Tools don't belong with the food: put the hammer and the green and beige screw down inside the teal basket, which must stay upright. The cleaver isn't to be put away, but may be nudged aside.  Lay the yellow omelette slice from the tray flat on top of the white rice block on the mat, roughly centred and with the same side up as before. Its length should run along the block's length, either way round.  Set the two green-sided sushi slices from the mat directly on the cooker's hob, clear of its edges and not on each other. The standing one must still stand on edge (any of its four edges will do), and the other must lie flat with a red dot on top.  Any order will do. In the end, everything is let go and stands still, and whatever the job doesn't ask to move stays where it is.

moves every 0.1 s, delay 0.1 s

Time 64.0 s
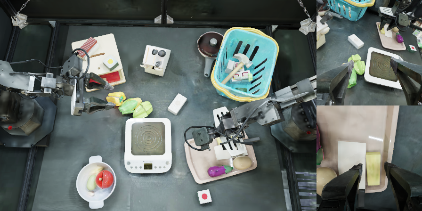C568 R555722309502600498472503596033 L468682331593537504517470406060

R500508501
R500506501
R500506500
R500507500
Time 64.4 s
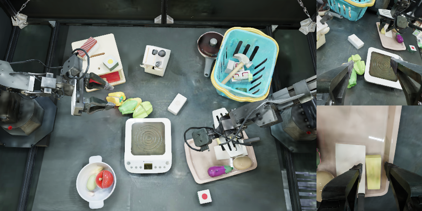C568 R555724309502600497472503596033 L468682331593537504517470406060

R501507500
R500506501
R501505501
R501505501
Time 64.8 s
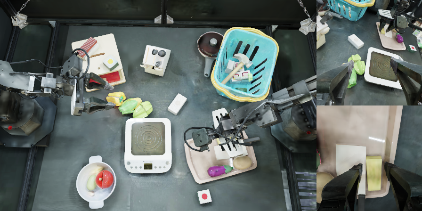C568 R554724309501600497472503596033 L468682331593537504517470406060

R501505501
R500505501
R500505501
R500505501
R501505501
R501505501501500500467
R501505501501500500467
R502506501500500499476
R502505500500500499476
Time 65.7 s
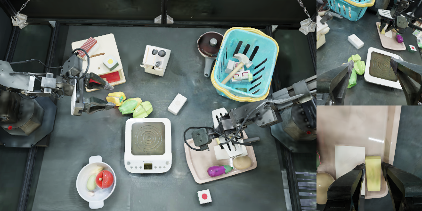C568 R554724309501600497472503596024 L468682331593537504517470406060

R502505500500500499476
R502505500
R502505500
R502505500
R501505500
R501505500
R502505500
R502505500
R502505500
R502494500
R502484500
R502464500501496499490
R496446499500491502490
R483445508499482503490
R474452517499475502490
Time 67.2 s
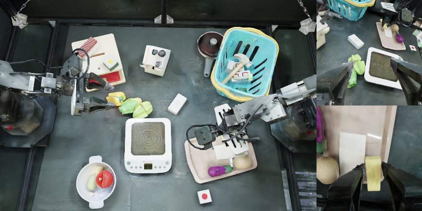C568 R555712310504600498460503592024 L468682331593537504517470406060

R462472531499474502490
R454486539499476503490
R453497540499480502490
R455500538499482502490
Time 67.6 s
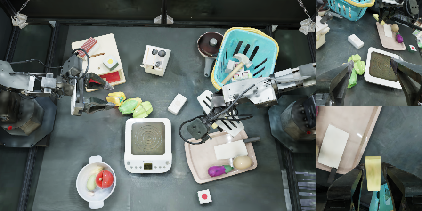C568 R542706322504600498432504573024 L468682331593537504517470406060

R461500531499484501490
R466499526499486501490
R473497519499490502490
R479497514499493502490
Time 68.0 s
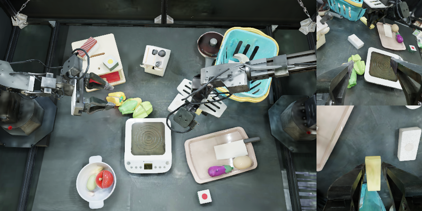C568 R531708332505600498419505559024 L468682331593537504517470406060

R486495508499497502490
R491494503
R494494500
R495494500
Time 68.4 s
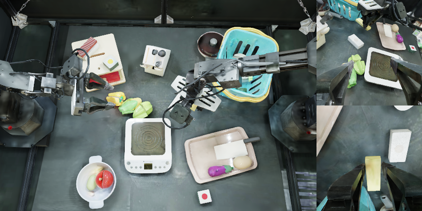C568 R529708334504600497418505556024 L468682331593537504517470406060

R495494499
R495494499
R495494499
R495494499
R495494499
R495494499
R495494499
R497495500
R498497500
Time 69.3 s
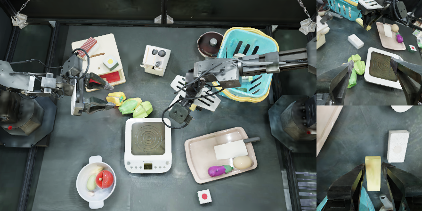C568 R528708334504600497418505557024 L468682331593537504517470406060

R499497500
R499497500
R499497500
R499497500
R499498500
R499497501
R499498500
R499497500
hold
R499498500
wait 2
R490502502
R480506504500499501490
R473512505
R471514506
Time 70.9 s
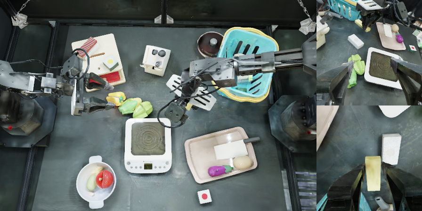C568 R522709335502600497417503556024 L468682331593537504517470406060

R480511504
R484511503
R485512503
R485513503
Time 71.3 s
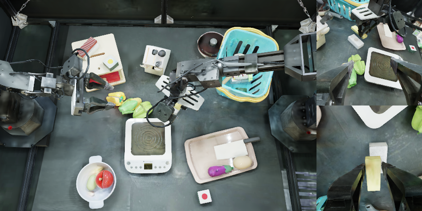C568 R515712336502600497417503556024 L468682331593537504517470406060

R491513503
R496514502
R499513501
R499511501
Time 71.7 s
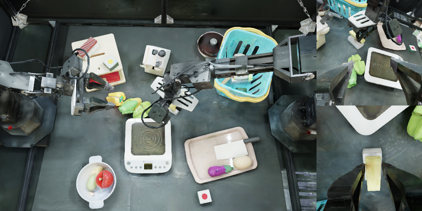C568 R513716337502600497417504556024 L468682331593537504517470406060

R501511501
R503512501
R503513501
R504512501
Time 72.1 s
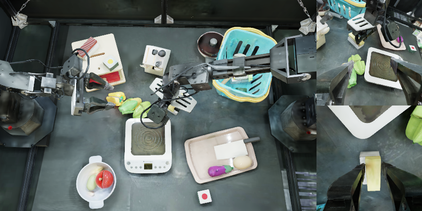C568 R512718337501600497417503556024 L468682331593537504517470406060

R505509500
R505506500
R506506500
R505506500
R505506500
R505505500
R505505500
R505505500
R505505499
R504504500
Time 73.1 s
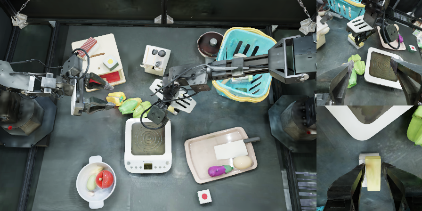C568 R512719337501600497417503556024 L468682331593537504517470406060

R504504500
R504504500
R506500500
R507497500
R508498500
R508498500
R507501500
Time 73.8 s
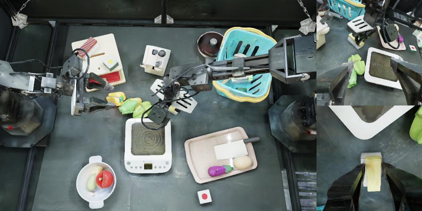C568 R513719337502600497417503556024 L468682331593537504517470406060

R505504500
R504504500
R504503500
R504503500
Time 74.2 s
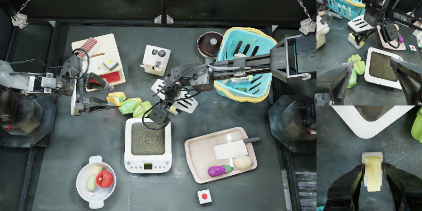C568 R513719337501600497417503556024 L468682331593537504517470406060

R504503500
R504503500
R504503500
R504503500
R504503500
R504503500501499499516
R504503500501499499516
R503502500501499499514
R501501500
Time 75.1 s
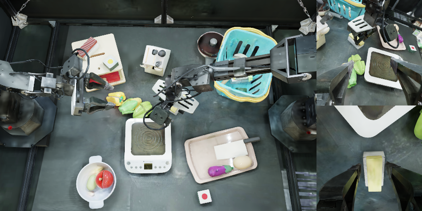C568 R514720337502600497417503556039 L468682331593537504517470406060

hold
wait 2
R501489500
R501478500
R501457497500496500517
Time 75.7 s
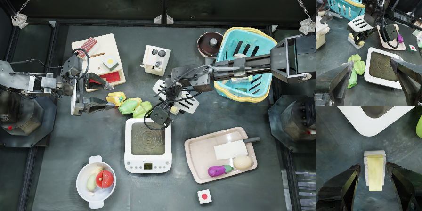C568 R516720337505600497417506555039 L468682331593537504517470406060

R497437496500493502517
R502444471500488504510
R510462447500485503500
R515477427500482503500
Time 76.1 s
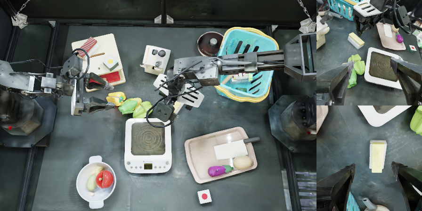C568 R517704331504600498412505547056 L468682331593537504517470406060

R520485422500481501500
R522487426500483501500
R522487428500483501500
R522488428500484501500
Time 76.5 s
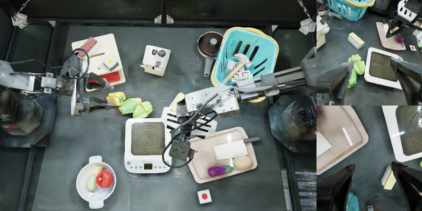C568 R523701305505600499403505526056 L468682331593537504517470406060

R523488427500483501500
R522488427500483501500
R520486428499484502500
R517497434499483502500
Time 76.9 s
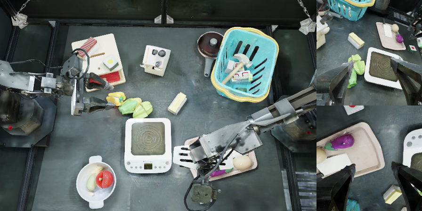C568 R531698280505600500400505505056 L468682331593537504517470406060

R515511441499483501500
R509524460500485501500
R504529475500487501500
R501528488500491501500
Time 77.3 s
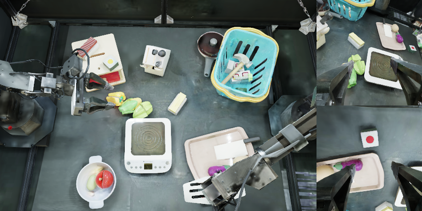C568 R535705265504600501401504487056 L468682331593537504517470406060

R502524495500494500500
R502514497500496500500
R502507497
R503502496
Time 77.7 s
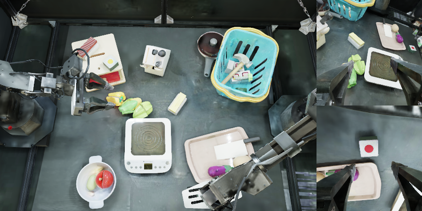C568 R534710265504600501402504482056 L468682331593537504517470406060

R503501497
R503501497
R502501497
R503501497
R502501497
R503501497
R503501496
R502501497
R503501496
R502501497
R502501497
R502501497
R503501496
R502501497
R502500497
R502500497
R502500497
R502500497
R502500497
R502500498
R502500498
hold
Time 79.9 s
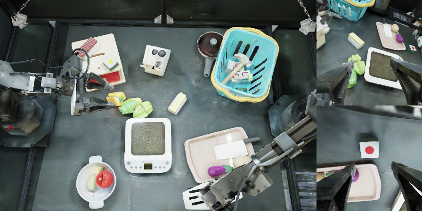C568 R535711264504600501402504482056 L468682331593537504517470406060

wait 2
R503511499
R504520499
R504519499
R503518500500499500500
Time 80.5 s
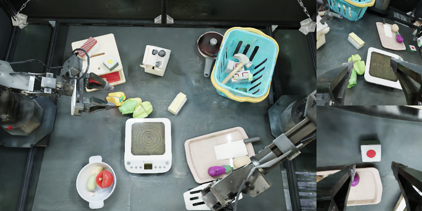C568 R536715264504600501402504481056 L468682331593537504517470406060

R502517500
R501517500
R501515500
R501510500
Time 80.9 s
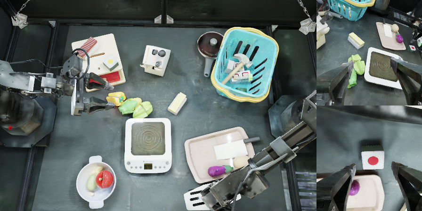C568 R536721264503600500402503481056 L468682331593537504517470406060

R501509500
R501508500
R501510500
R501510500
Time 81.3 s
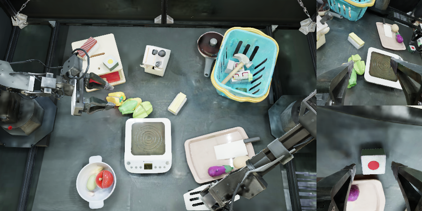C568 R536723264503600500402503481056 L468682331593537504517470406060

R501508500
R501505500
R501503500
R501501500501500500460
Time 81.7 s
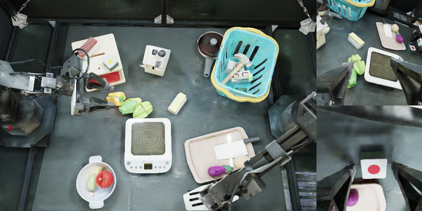C568 R536725264503600500402503480056 L468682331593537504517470406060

R501501500500500500460
R500501500500499500460
R500500501500500500464
R501501501500500499464
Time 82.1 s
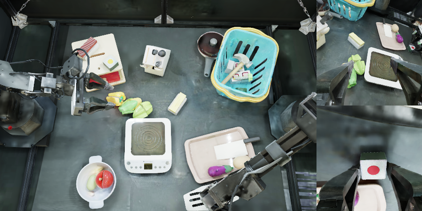C568 R537725264503600501402503480037 L468682331593537504517470406060

R500500501500500499464
hold
hold
hold
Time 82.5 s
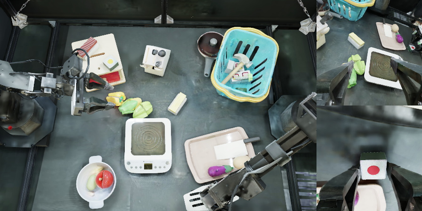C568 R537725263504600500402504480037 L468682331593537504517470406060

hold
R499489501
R500477501
R498456500500502501490
R494436497499503503490
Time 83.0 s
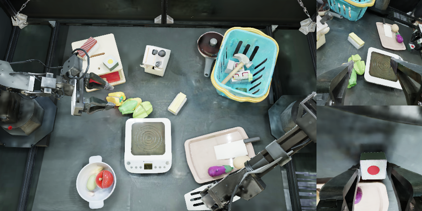C568 R538721264507600502402508480037 L468682331593537504517470406060

R479438509498504504490
R466448519498505504490
R452466534498506503490
R443479543499507503490
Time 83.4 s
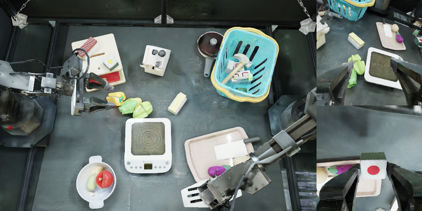C568 R530706269506600501402506483037 L468682331593537504517470406060

R441490545499507502490
R442495544500506502490
R443495544500506502490
R443495545500506502490
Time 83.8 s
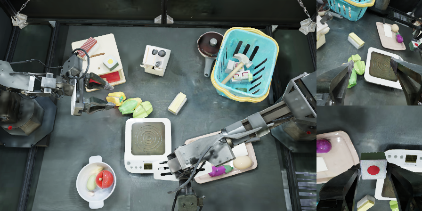C568 R511704284505600500401505490037 L468682331593537504517470406060

R444494544500506502490
R446495544500506502490
R453496538500505502490
R459497532500504502490
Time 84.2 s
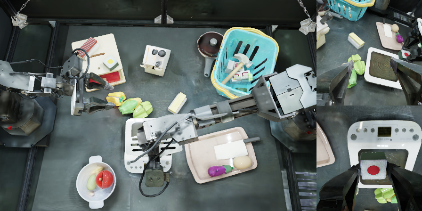C568 R494705299506600500400506496037 L468682331593537504517470406060

R474504520500503502490
R486511510500503502490
R493511503
R495510501
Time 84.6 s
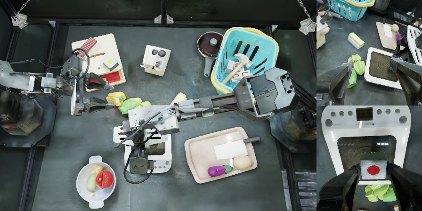C568 R488710304506600500400506499037 L468682331593537504517470406060

R498511502
R499512502
R499511502
R499511502
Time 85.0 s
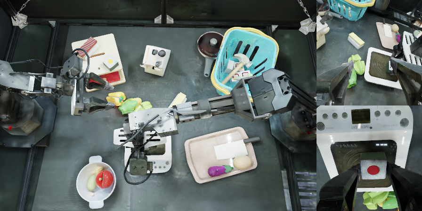C568 R488715304505600499400505499037 L468682331593537504517470406060

R498505502
R499500502
R499500502
R499499502
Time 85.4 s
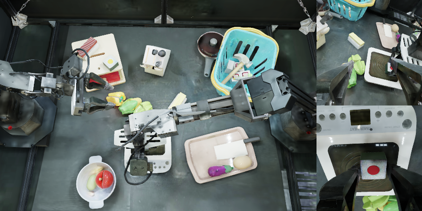C568 R488717303505600499400505499037 L468682331593537504517470406060

R499499502
R499499502
R499499502
R499499502
R499499502500501501515
R499499502500501501515
R499499502500501501513
R499498502
R499498502
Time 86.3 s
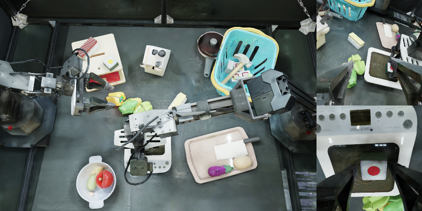C568 R487717303505600499400505499050 L468682331593537504517470406060

R499498502
R500498503
R499486502
R500474502
R499450501500502501500
R497430501500504503500
